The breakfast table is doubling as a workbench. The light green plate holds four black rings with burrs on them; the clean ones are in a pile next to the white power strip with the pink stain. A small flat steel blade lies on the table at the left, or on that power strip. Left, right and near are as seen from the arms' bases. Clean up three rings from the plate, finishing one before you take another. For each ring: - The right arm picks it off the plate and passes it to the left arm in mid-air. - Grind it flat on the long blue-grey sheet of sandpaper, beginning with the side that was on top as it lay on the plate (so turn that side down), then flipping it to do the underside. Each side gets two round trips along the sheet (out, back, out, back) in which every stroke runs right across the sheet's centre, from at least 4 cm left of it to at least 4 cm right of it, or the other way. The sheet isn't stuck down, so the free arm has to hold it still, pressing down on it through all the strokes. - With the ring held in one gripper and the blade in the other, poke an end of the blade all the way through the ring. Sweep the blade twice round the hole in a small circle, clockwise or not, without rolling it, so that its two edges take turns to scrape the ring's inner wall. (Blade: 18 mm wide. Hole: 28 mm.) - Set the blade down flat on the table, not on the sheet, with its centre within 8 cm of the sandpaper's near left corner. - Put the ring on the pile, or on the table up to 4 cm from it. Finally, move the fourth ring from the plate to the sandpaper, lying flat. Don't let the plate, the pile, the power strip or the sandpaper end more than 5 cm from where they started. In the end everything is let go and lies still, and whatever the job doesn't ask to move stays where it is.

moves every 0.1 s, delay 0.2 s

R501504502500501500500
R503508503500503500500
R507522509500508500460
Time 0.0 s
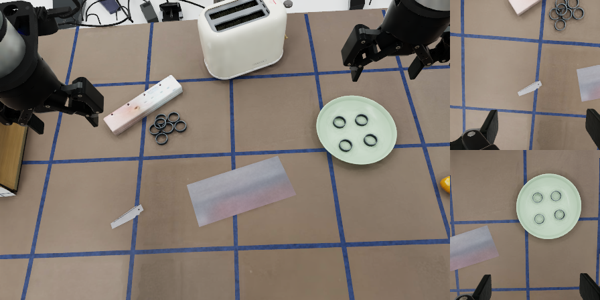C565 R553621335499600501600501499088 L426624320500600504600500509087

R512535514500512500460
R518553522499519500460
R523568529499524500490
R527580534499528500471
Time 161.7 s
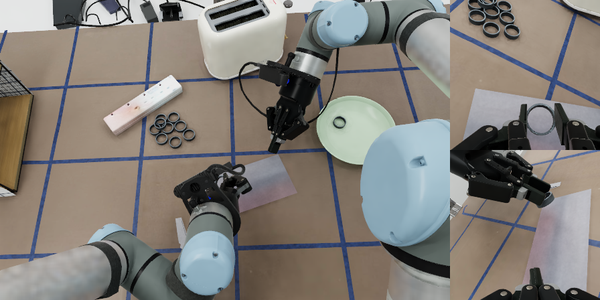C565 R513682331461556427458559568000 L483685317496572569590472535031

R507541501482556439500 L496529496489505518490
R506544501486547450500 L497531497491504515490
R505545501490538462500 L497533498493503512490
R504539501494525475500 L498530498495502508490
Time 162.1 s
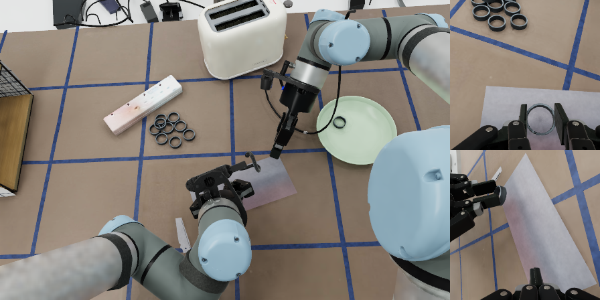C565 R514690331463565434521575562000 L482692316486577562594491533031

R503532501497515485500 L499526499497501505490
R502523500498508492500 L500519499498501503490
R501516500499504496500 L501512500
R501510499 L501507500
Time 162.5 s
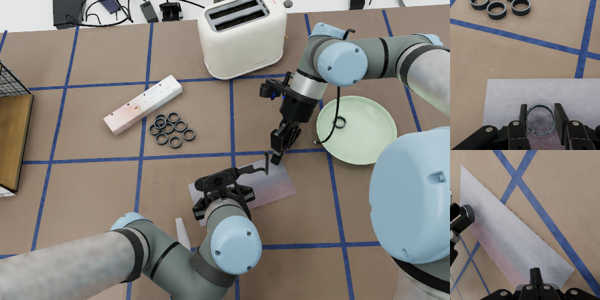C565 R515699332465570438553569548000 L481699315481579558595500531031

R501506499 L501503500
R501503499
R501502499
R500502499
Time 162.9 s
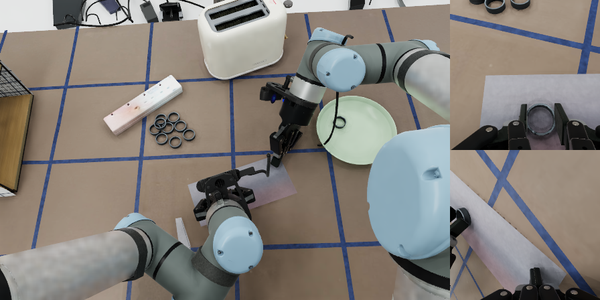C565 R515702332465571439556568547000 L481701315480579558595501531031

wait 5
L502501501
L504501501
L507501502
L511501503
L515501504
L519501505
L522501506
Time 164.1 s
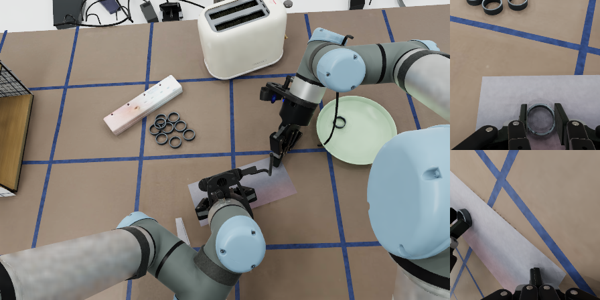C565 R515702332465571439556568547000 L482701316480579558595501531031

L523500506
L524500506
L525500506
L524500507
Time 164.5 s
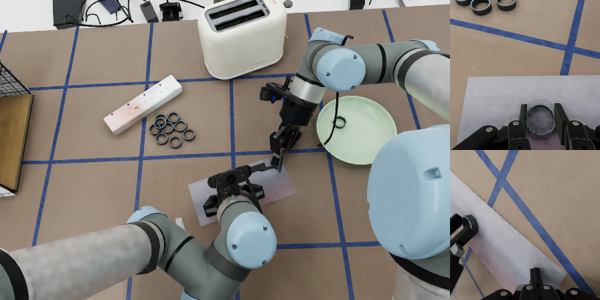C565 R515702332465571439556568547000 L487701318480579558595501531031

L524500507
L524500507
L524500507
L524500507
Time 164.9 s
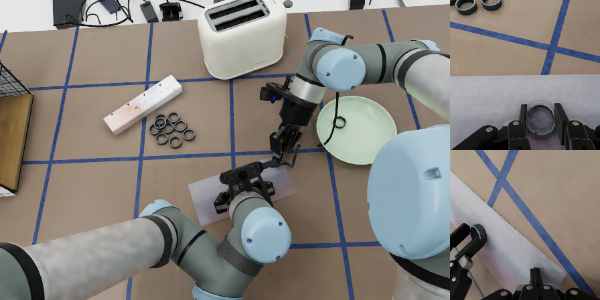C565 R515702332465571439556568547000 L493701319480579558595501531031

L524501507
L524501507
L524501507
L523501506
